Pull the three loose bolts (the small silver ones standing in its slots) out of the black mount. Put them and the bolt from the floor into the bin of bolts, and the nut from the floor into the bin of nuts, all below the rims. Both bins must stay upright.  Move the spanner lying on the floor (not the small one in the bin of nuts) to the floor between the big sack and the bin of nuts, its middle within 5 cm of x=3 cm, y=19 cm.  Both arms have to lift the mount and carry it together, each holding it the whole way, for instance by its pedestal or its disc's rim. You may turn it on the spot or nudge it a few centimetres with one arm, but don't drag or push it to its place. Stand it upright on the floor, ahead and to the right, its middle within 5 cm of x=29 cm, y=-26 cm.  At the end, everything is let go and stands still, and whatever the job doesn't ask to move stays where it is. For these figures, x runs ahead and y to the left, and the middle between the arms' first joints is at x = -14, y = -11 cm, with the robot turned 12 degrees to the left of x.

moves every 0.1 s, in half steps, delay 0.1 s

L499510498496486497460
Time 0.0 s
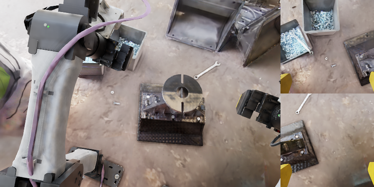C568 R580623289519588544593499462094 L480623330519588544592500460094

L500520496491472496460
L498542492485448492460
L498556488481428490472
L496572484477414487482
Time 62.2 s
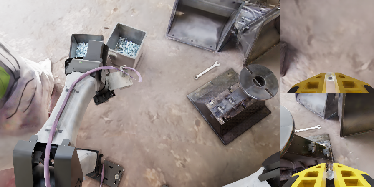C568 R619642318469558575592500538009 L472674322507598519543514411009

R380378504476534510492 L447392593502434487491
R353416516477536512492 L444416608498436488491
R346436524481540510492 L446436612498438488491
R351458531485542506492 L453472599496442488491
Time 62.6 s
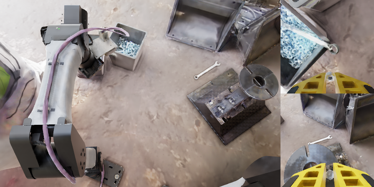C568 R598623321475564572596507527009 L462657340505597525571515431009

R366466541492544502492 L459500589497442490491
R373480546496546500492 L467540567495448491491
R377486551497546499492 L471564556497450495491
R379486554500546496492 L477566542501458497491
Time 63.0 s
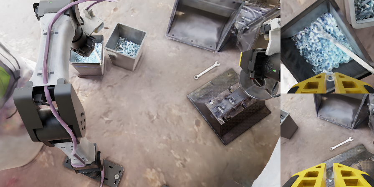C568 R569620327481570568598512516009 L456659353503597523587509451009

R382482555503546496492 L480562535504466500491
R383482552504546495492 L484538526505476502491
R384482554505548497492 L486518521506484503491
R384484563505548497492 L489504517506490503514
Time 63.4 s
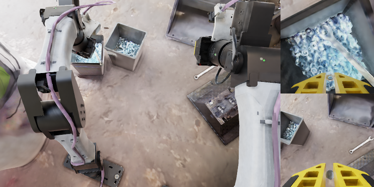C568 R542621334489574566599511504009 L454668356502597522593506463009

R384492567505548497492 L489502510505492504513
R388510566502548499492 L492502506502494504510
R391524564499548498492 L491502505500494504500
R405540565499548498492 L493502504
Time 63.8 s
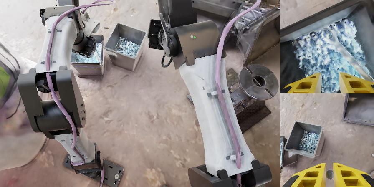C568 R516622345497575566599512491009 L454668358501597524594507466021

R416556564498548496492 L495502503
R444566557500540496492 L497502504
R461568550503530494492
R479570542505522493492
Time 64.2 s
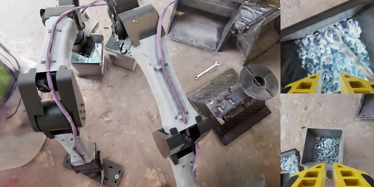C568 R497633357506577563596512476009 L453668358499597524594509468021

R481560550512516494492
R481562562518512495492
R478574570518510495492 L501496502
R483584572518508495492 L501496502
